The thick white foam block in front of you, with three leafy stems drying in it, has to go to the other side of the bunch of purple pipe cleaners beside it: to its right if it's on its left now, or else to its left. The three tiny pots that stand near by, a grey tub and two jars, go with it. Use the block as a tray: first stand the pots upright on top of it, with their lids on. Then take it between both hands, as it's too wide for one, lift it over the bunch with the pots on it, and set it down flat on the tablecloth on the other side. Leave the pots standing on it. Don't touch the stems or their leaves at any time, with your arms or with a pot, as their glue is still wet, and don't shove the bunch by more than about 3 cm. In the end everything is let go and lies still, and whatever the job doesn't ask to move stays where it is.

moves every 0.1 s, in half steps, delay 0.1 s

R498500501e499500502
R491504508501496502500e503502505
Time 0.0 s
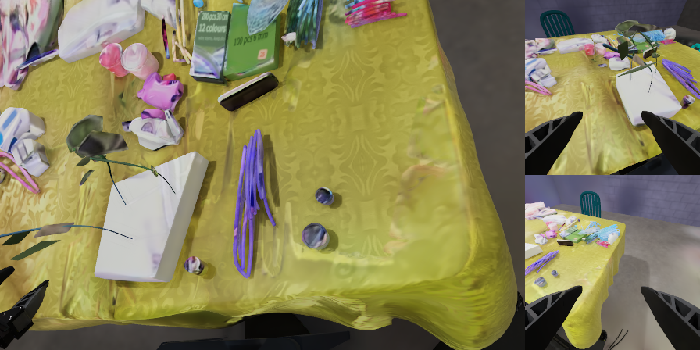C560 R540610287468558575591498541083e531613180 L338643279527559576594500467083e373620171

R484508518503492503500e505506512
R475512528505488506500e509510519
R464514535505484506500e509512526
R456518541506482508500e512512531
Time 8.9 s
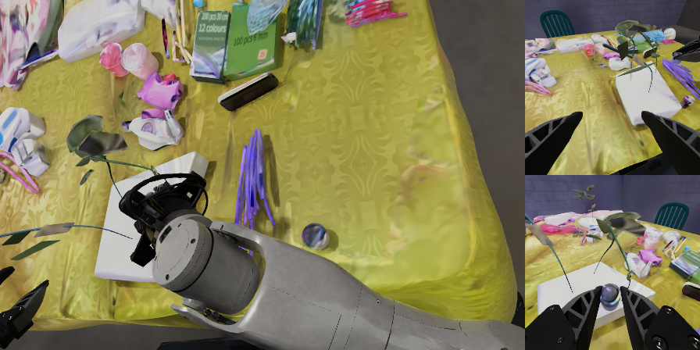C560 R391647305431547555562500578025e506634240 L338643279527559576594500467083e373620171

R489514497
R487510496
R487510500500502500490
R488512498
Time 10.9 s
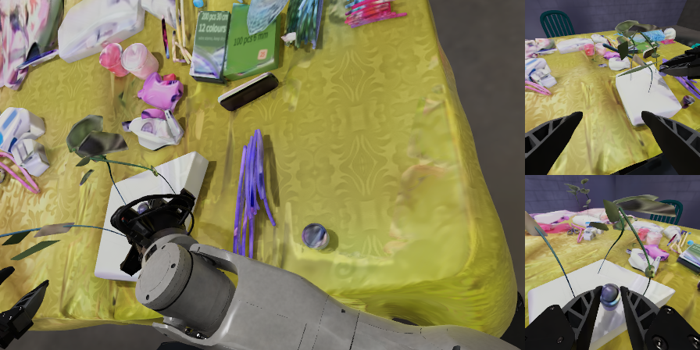C560 R384654305435546560568500574025e498635239 L338643279527559576594500467083e373620171

R494506498501502498490
R494504498
R493506496e498498508
R494506498
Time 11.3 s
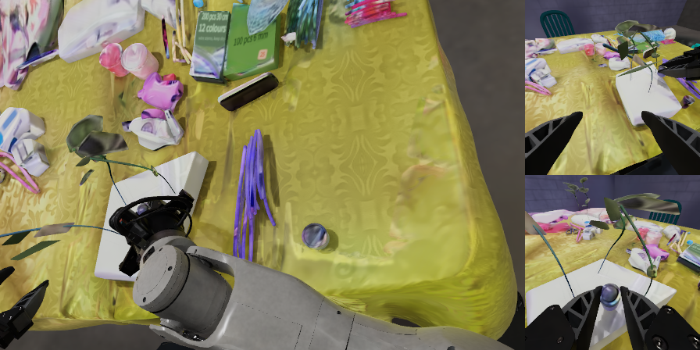C560 R383655304435547560568500573025e497635239 L338643279527559576594500467083e373620171

R496504499
hold
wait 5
R494506506
R488510511
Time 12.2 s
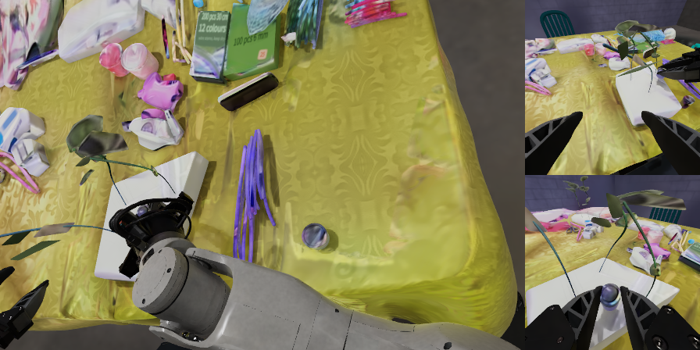C560 R382656304436547561568500573025e496635240 L338643279527559576594500467083e373620171

R486514510
R484514510
R486516510
R487516509
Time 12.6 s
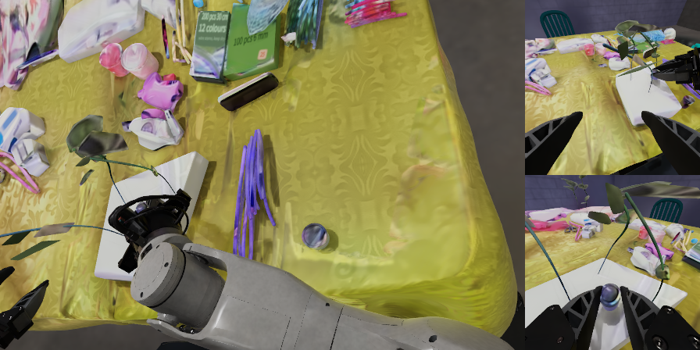C560 R379658307436547561568500573025e494635241 L338643279527559576594500467083e373620171

R492514506
R496512501
R498506499498500499514
R498502499498500499514
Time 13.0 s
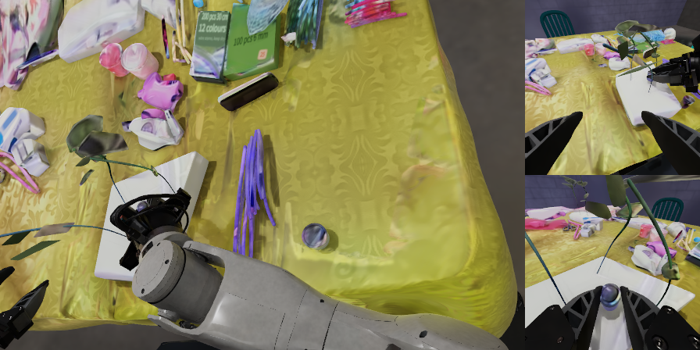C560 R378661308436547561568499573027e492634242 L338643279527559576594500467083e373620171

R500500500499500502509
hold
R502504501
hold
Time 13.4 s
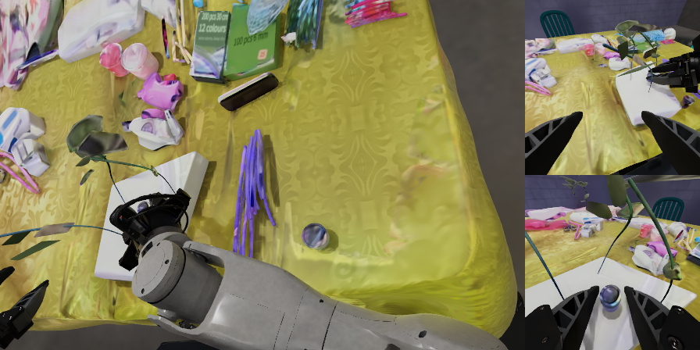C560 R378661308435547561568500573037e493635242 L338643279527559576594500467083e373620171

R514490490
R525476478
R533462468500502500527
R537456461500500500527
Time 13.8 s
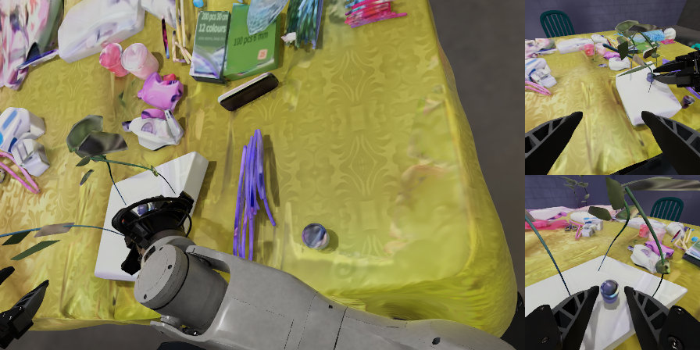C560 R381658305436547561569499573044e495635240 L338643279527559576594500467083e373620171

R522470475499500502515
R506488494
hold
hold
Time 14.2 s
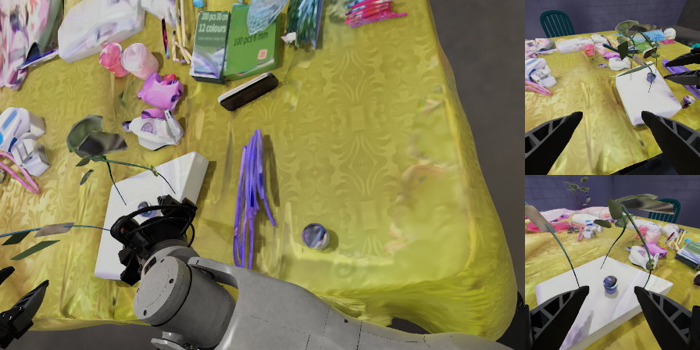C560 R385654301436547561569500573064e499636237 L338643279527559576594500467083e373620171

hold
R506500502e506500500
R519510506498498501500e520500496
R538522512495496503500e537498488
R559530518493498502500e551496482
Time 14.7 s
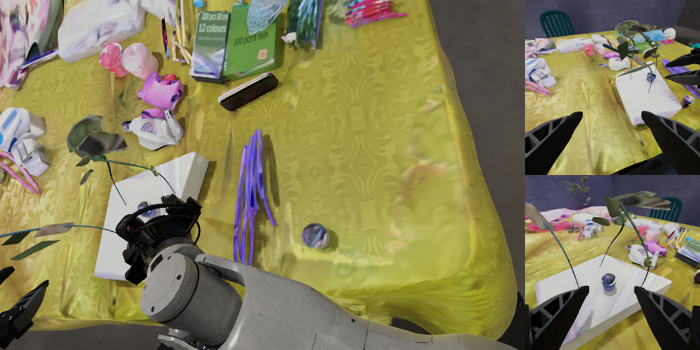C560 R387655301435548559568501574064e502635236 L338643279527559576594500467083e373620171

R578532519494496500500e563492477
R592532520494494500500e573486474
R605530517494492498500e580480470
R614524512497490497500e587470468
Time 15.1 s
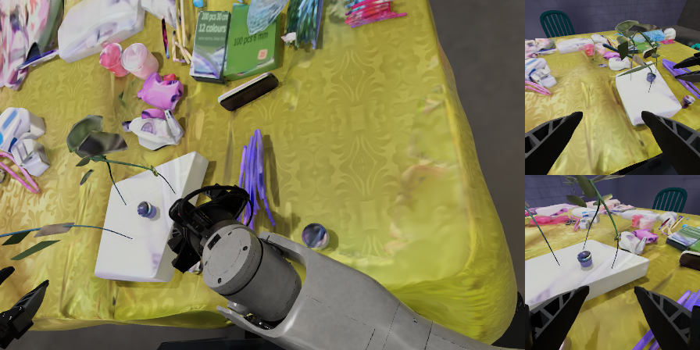C560 R404662304432550553564506577064e515633232 L338643279527559576594500467083e373620171

R620514503497486495500e590462467
R621508493498482493500e587454468
R619498488500480492500e585446469
R611492477502476488500e579440474
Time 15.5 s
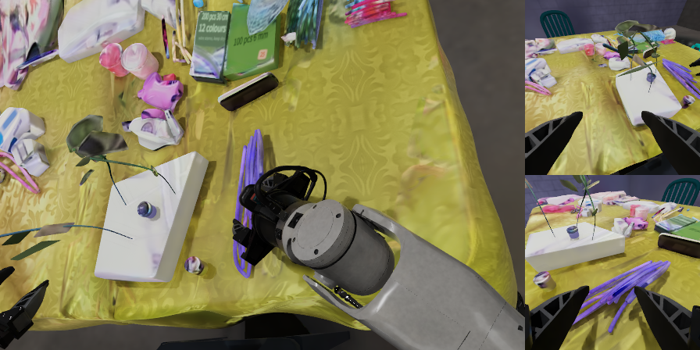C560 R428665304428554543554505584064e533625226 L338643279527559576594500467083e373620171

R601486470500474485500e572436478
R591484463500474485500e562436483
R581482462500474485500e553438485
R566484462498476485500e543444490
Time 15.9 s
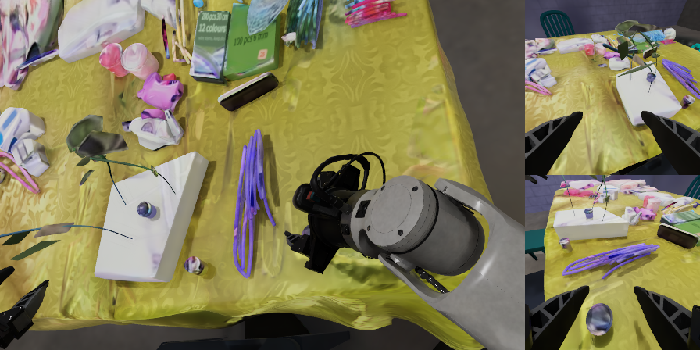C560 R448663296426562528537501593064e547612221 L338643279527559576594500467083e373620171

R552484468500480487500e533452495
R537486474498484491500e524464497
R522492484500490494500e513480500
R507496496e504492499
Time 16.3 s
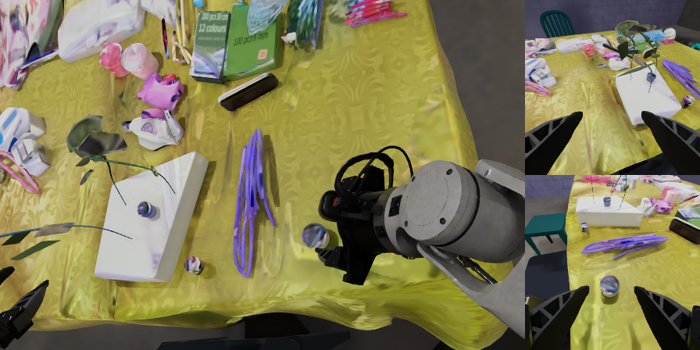C560 R458660290429568518524500597064e554603220 L338643279527559576594500467083e373620171

R501500498
hold
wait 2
R501508498500500500510
R501518498500500500510
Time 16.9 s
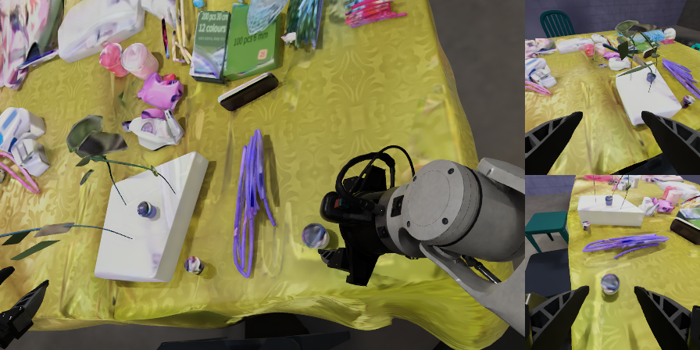C560 R458660290429568517523499597067e554603220 L338643279527559576594500467083e373620171

R501526498498500499506
R501526498
R500524500
R500524500
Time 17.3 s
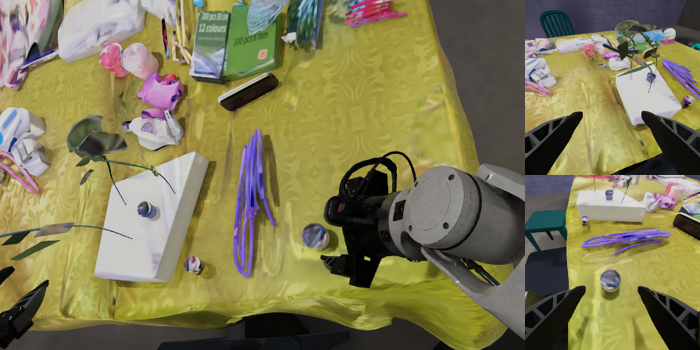C560 R458664289429568517523500597074e553604220 L338643279527559576594500467083e373620171

R496524501500500500490
R491522502500500500490
R487518502499500502495
R486516504
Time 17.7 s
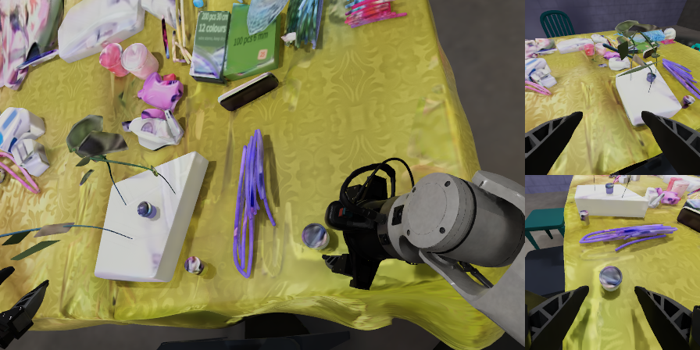C560 R457668290429568517522500597065e551607220 L338643279527559576594500467083e373620171

R484516504
R482514503
R482514505
R482514505
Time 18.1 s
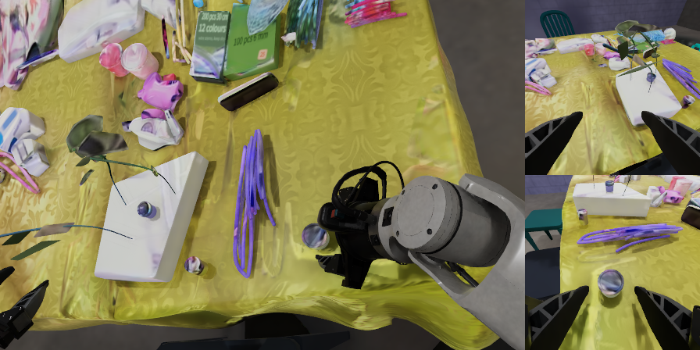C560 R454671290428568517522500597065e549610221 L338643279527559576594500467083e373620171

R482512505
R482512505
R482514505
R482514505
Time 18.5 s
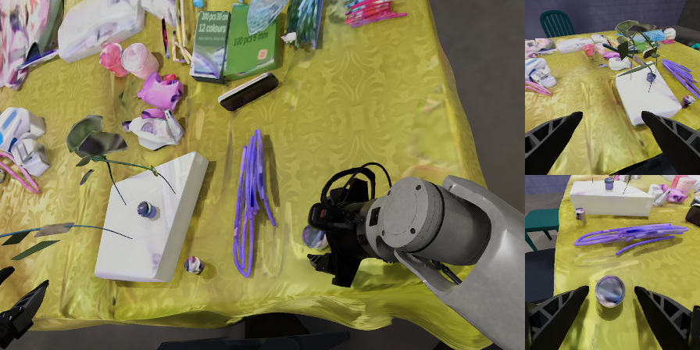C560 R450674291428568517522500597065e546614222 L338643279527559576594500467083e373620171

R489508503498500499461
R498504501499500498461
R500502500501500498476
R501502498500500500489
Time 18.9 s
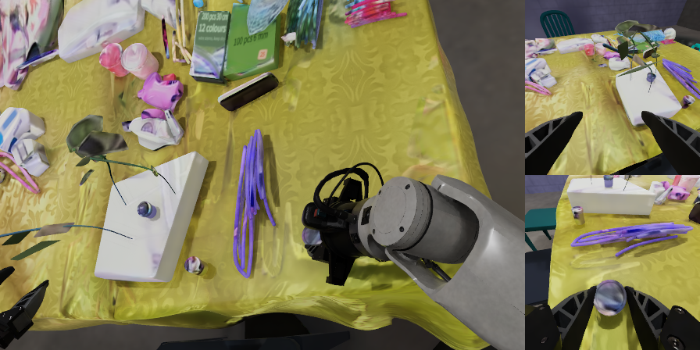C560 R448675292429568516522500597038e544616223 L338643279527559576594500467083e373620171

R501502498500500500489
R501502498500500500489
R492484498
R484468497500502500490
R451448496501504502490
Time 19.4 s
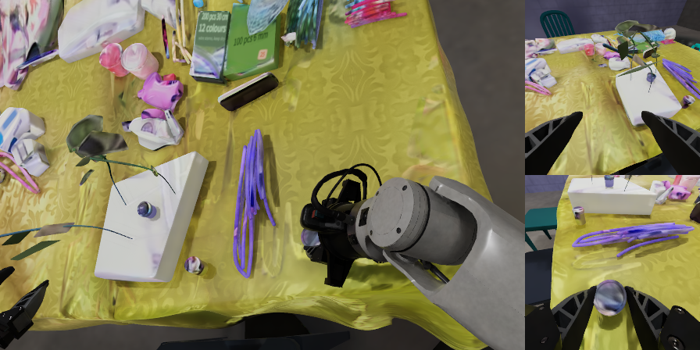C560 R447674291429569516523501597038e544616224 L338643279527559576594500467083e373620171

R424440496501508502490
R409436491501506502490
R409436489501506502490
R413438490503506503490
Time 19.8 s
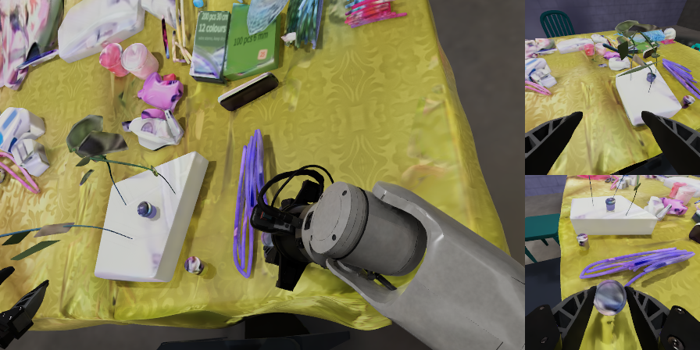C560 R433663290431569520529501596038e537622226 L338643279527559576594500467083e373620171

R416442489503504503490
R450464493
R482484499
hold
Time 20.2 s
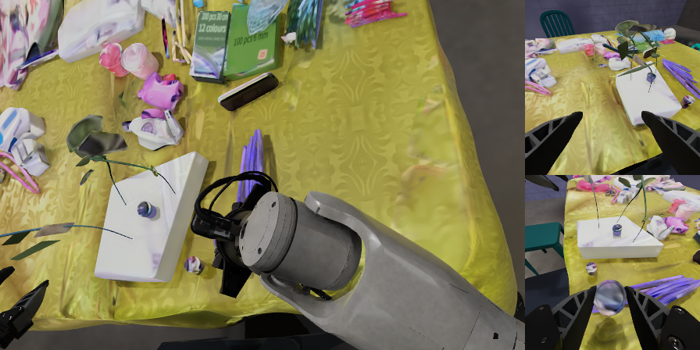C560 R421654288430568523531500595038e527628230 L338643279527559576594500467083e373620171

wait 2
R494496500e497502503
R479488500501498504490e492502512
R458478500503496511490e489502522
R439470500504496514490e483502535
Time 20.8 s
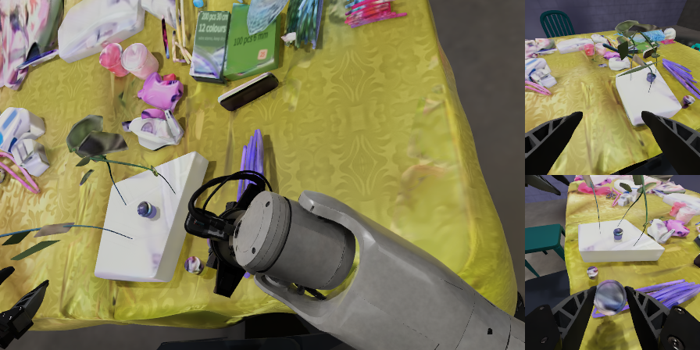C560 R417652288428566523531500595038e525629232 L338643279527559576594500467082e373620171

R424462496503494518490e476500545
R414456493504492520490e474498553
R411456490502494520490e469494560
R409456483501494517490e465488567
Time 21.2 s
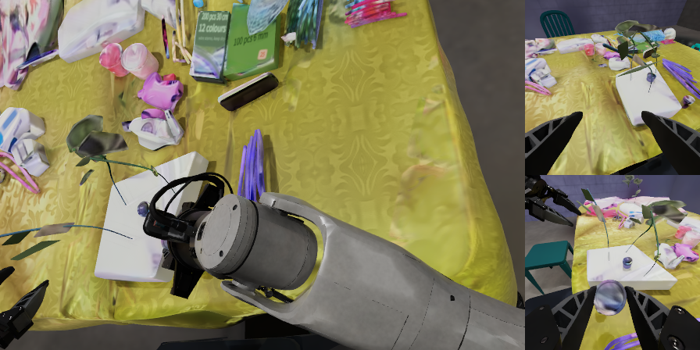C560 R401644287419555521527502596038e521628241 L338643279527559576594500467082e373620171

R410462479500496515490e462482570
R417474477497498510490e461476572
R428490474496498505490e461470572
R440504478496502499490e464464571
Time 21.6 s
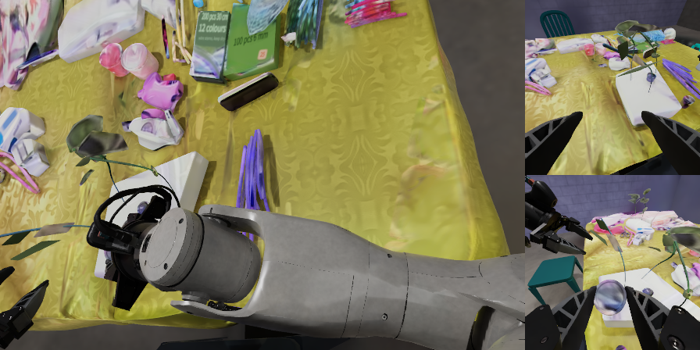C560 R383637283414547519526507596038e513625255 L338643279527559576594500467082e373620171

R455522482496506493490e463458568
R470534489498506487490e464454564
R487546496498508480490e466454557
R501552504500512479490e468454551
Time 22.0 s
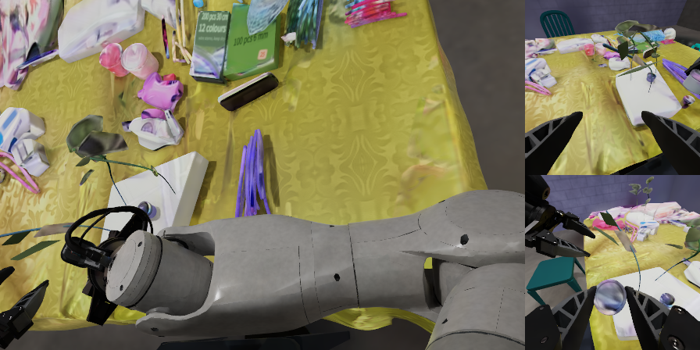C560 R375642280418553521531510595038e505616269 L338643279527559576594500467082e373620171

R511554512503512478490e473456542
R518552516503512478490e475460534
R521540519503512482490e481466528
R520530517504508487490e488474519
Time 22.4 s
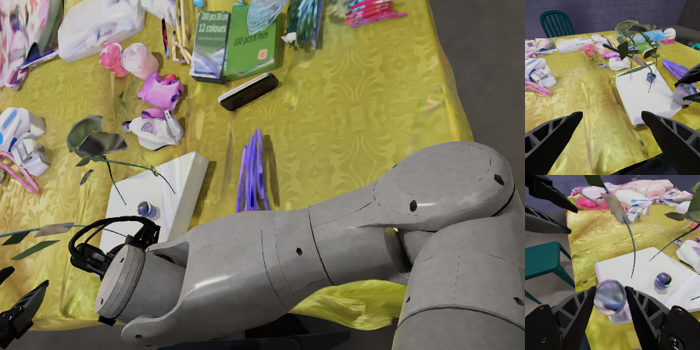C560 R378653282430565529541504591038e500608277 L338643279527559576594500467082e373620171

R514518510503504490490e492484512
R505508506e494494505
hold
hold
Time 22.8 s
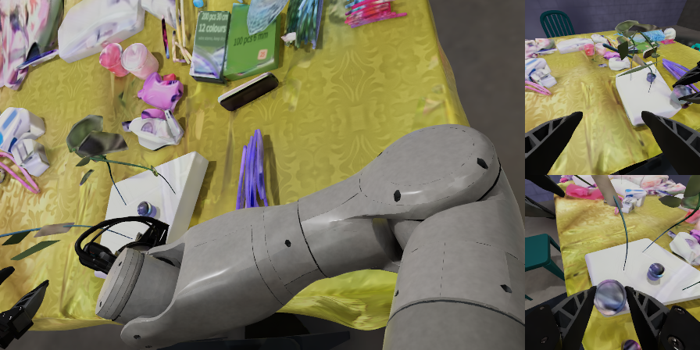C560 R380656284434568532544500590038e498605279 L338643279527559576594500467082e373620171

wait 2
R493506502
R486510506
R482514505
R482516505
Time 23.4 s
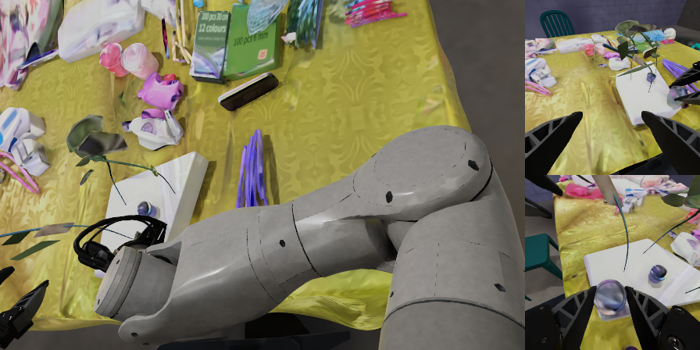C560 R378657285434568532544500590038e496605279 L338643279527559576594500467082e373620171

R484516505
R486516506
R491514503
R498514501
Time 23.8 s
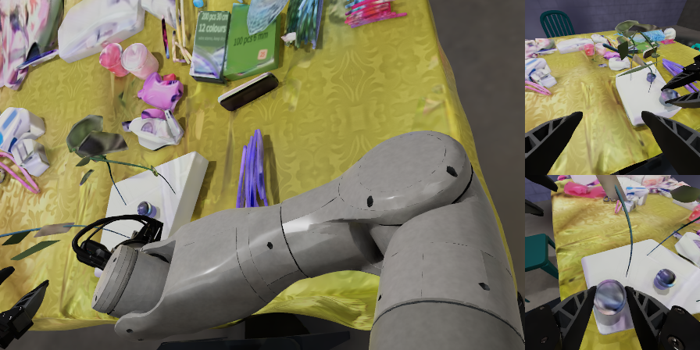C560 R375660286434568532544500590038e493606279 L338643279527559576594500467082e373620171

R500508500500500500515
R501504498500500500515
R499500498499500502510
hold
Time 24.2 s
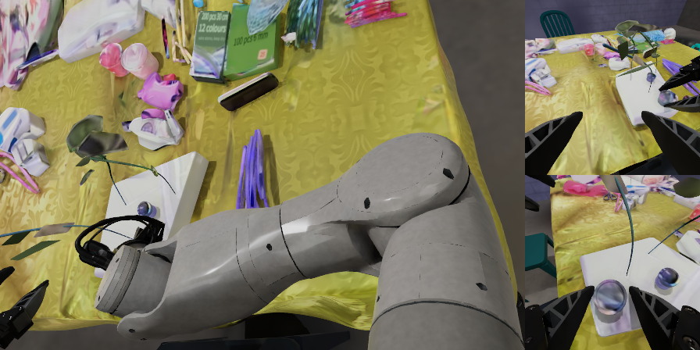C560 R374661286434568532544500590051e493606278 L338643279527559576594500467082e373620171

hold
hold
R515490492
R529476486
R540462479
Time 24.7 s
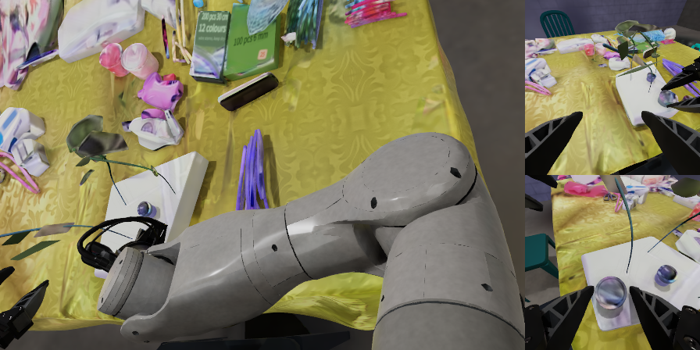C560 R377661285434568532544500590051e495606278 L338643279527559576594500467082e373620171

R547452477
R527468485
R505486497
R499496502
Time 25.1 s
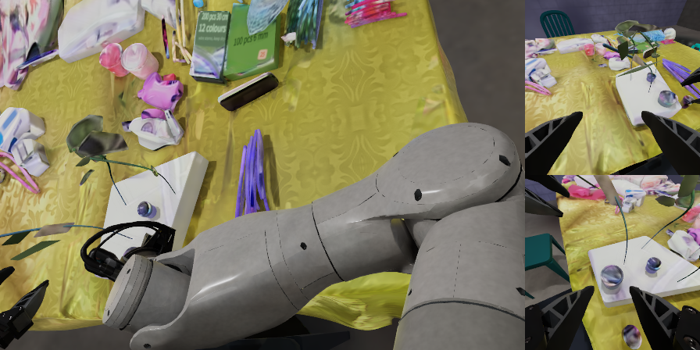C560 R384655281434568532544500590051e502605279 L338643279527559576594500467082e373620171

R499496502
R499496504
R499498504
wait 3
R498502491499500498500
R499506483
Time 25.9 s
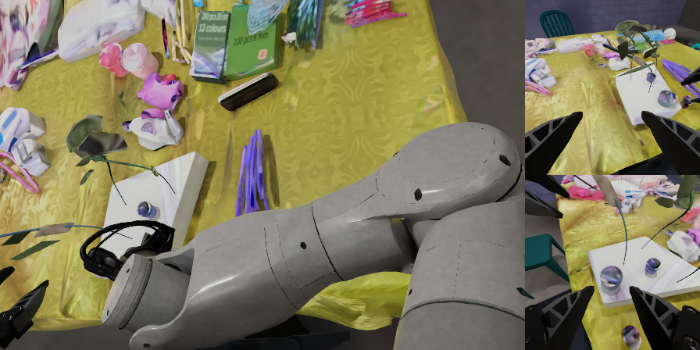C560 R384654281434568532544500590051e501605278 L338643279527559576594500467082e373620171

R497508476499498498500
R498510472
R498510472499498498500
R500510473499498498500
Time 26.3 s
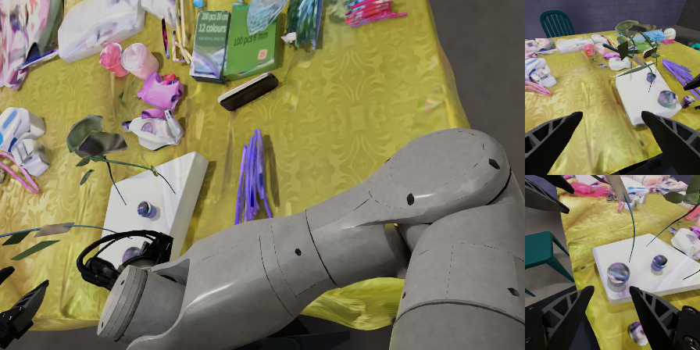C560 R383656278435569531543500590051e500606278 L338643279527559576594500467082e373620171

R500512473497496497500
R500514473497496495500
R499514475
R499516477499498498500
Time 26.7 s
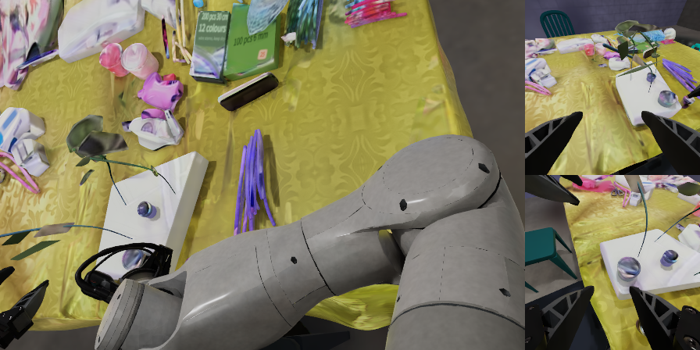C560 R383657273436571530542500591051e498608277 L338643279527559576594500467082e373620171

R499518477
R499516481499498498500
R500512485
R500512487
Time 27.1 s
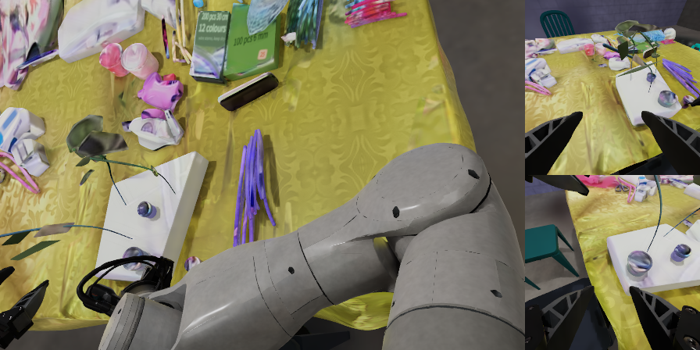C560 R382660270437572528541500591051e497609276 L338643279527559576594500467082e373620171

R500514485499500498500
R502514486
R502514488
R501514490
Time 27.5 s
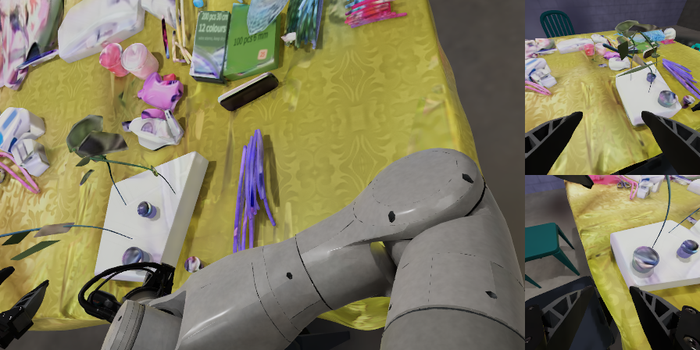C560 R382662267437573528541500591051e496610276 L338643279527559576594500467082e373620171

R499512489499498498500
R501510490
R500510492
R500512492
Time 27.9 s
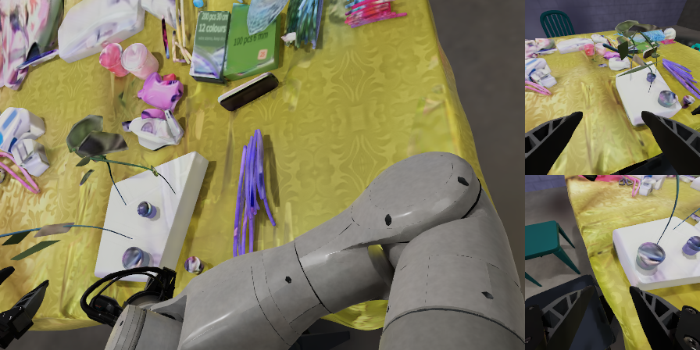C560 R382664266438573527540500592051e495611275 L338643279527559576594500467082e373620171

R500510492
R501510490
R500508492
R500508494
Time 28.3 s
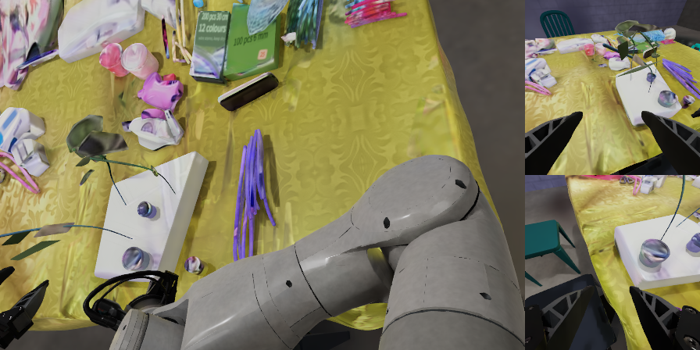C560 R382665265438573527540500592051e495611275 L338643279527559576594500467082e373620171

R500506494
R500508494
R502508494
R502508494499498498500
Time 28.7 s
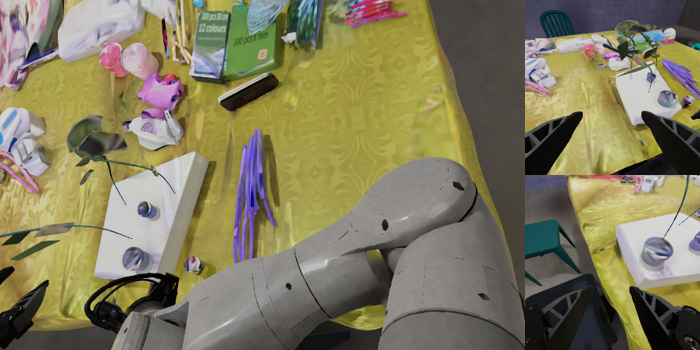C560 R382666264438573527540500592051e495612274 L338643279527559576594500467082e373620171

R500508494
R499506496
R502506494
R502508494
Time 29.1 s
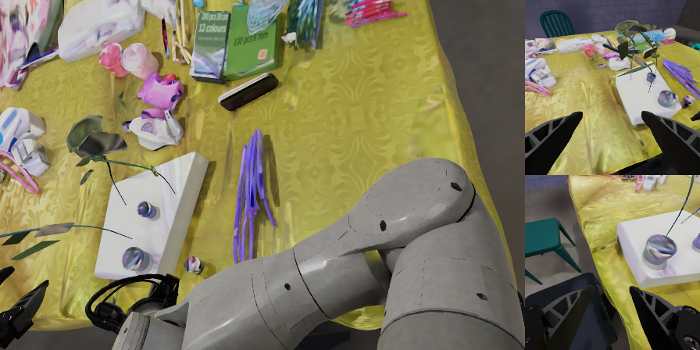C560 R382667264438574526539500592051e494612274 L338643279527559576594500467082e373620171

R500508494
R500508494
R500506494
R501504496
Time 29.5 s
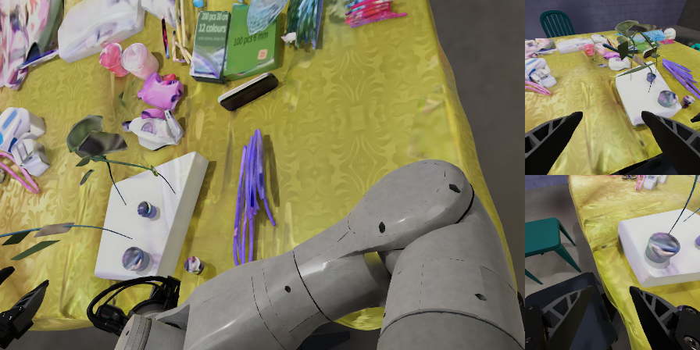C560 R382667263438574526539500592051e495612274 L338643279527559576594500467082e373620171

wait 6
R515486511500498500500
R532470524500494500500
R534462533502494501500
R529464530502494501500
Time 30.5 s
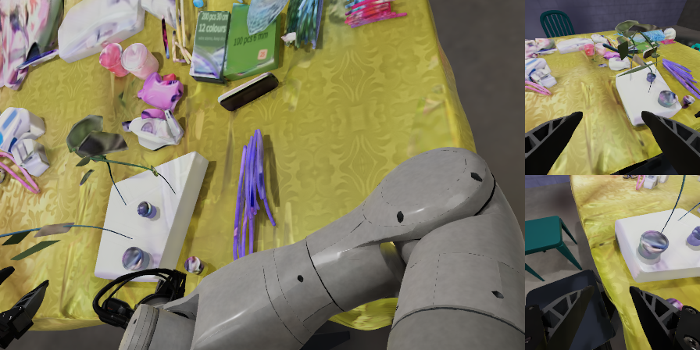C560 R386665266438575524537500593051e499609276 L338643279527559576594500467082e373620171

R521476521
R518482518
R517486513500496500500
R516488515
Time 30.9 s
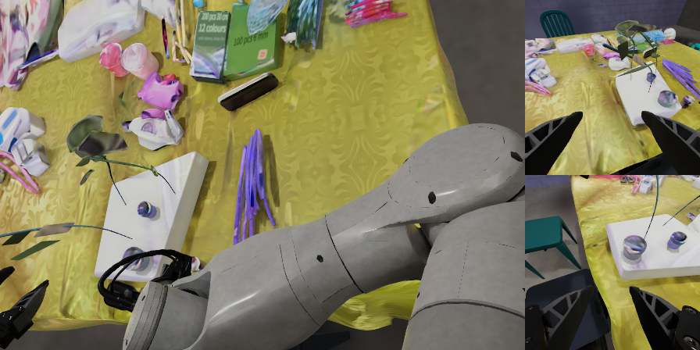C560 R391661269437575522534500594051e505605278 L338643279527559576594500467082e373620171

R517490520502498501500
R518494518502496501500
R518498516
R518502516500496500500
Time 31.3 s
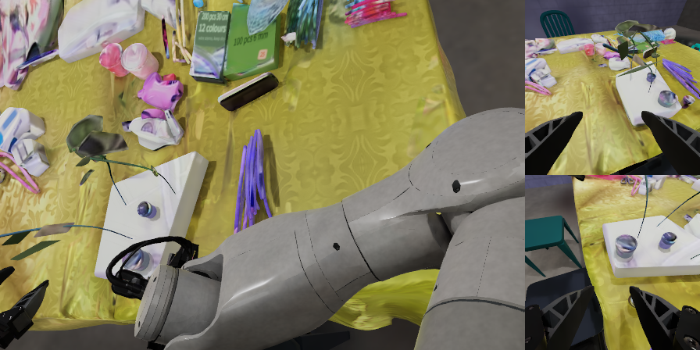C560 R394660273437574521532500595051e510602279 L338643279527559576594500467082e373620171

R517504513
R519506518
R519508514500498500500
R517510513
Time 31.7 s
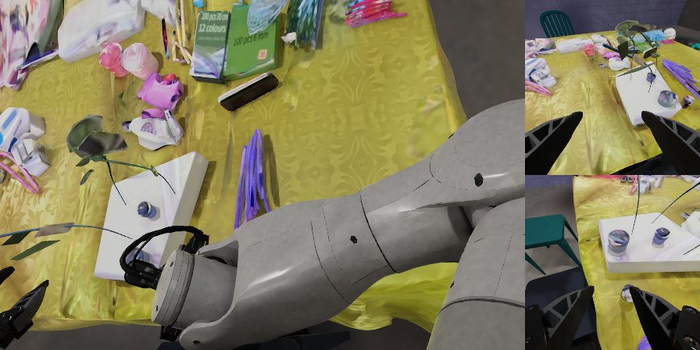C560 R398661275436574519529501596051e514599279 L338643279527559576594500467082e373620171

R511506512502498499500
R510508509
R512508510
R512510510500498500500
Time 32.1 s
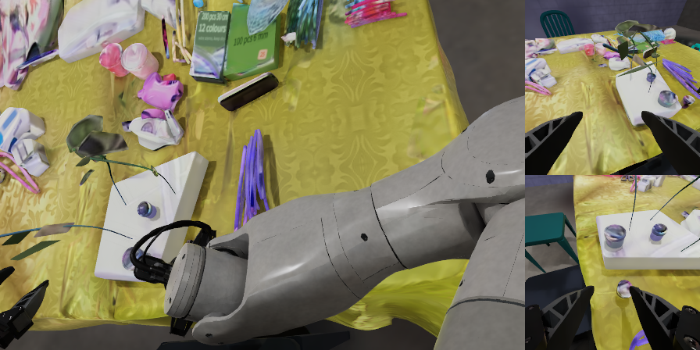C560 R400663277436574519528500596051e516598279 L338643279527559576594500467082e373620171

R509508511
R511508512
R510506509
R508506507
